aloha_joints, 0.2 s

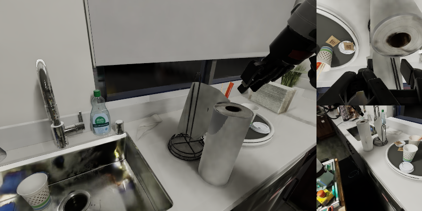R joints 5 -37 13 -150 -2 143 19, 457 131 341, 50 -1 -87, 1 100 0, 46. Camera 172 538 475, 82 -37 -43, -39 -92 5
[0.090, -0.653, 0.229, -2.617, -0.039, 2.495, 0.339, 0.52]

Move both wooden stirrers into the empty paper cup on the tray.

[0.087, -0.644, 0.198, -2.613, -0.036, 2.509, 0.309, 0.37]
